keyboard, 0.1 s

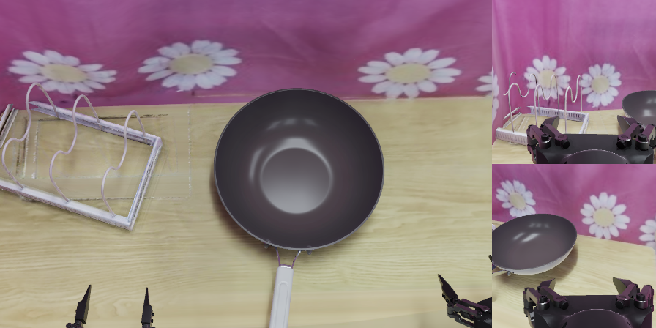R 350 1121 207, -28 59 76, 94 0 35, 89. L -199 1108 170, 5 24 97, 100 0 -5, 89. Camera 1334, 0 95 32, 100 0 0

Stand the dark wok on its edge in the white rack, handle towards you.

R> a4 f4 k2 q1 L> d3 r2 w5 i2 e1 j3
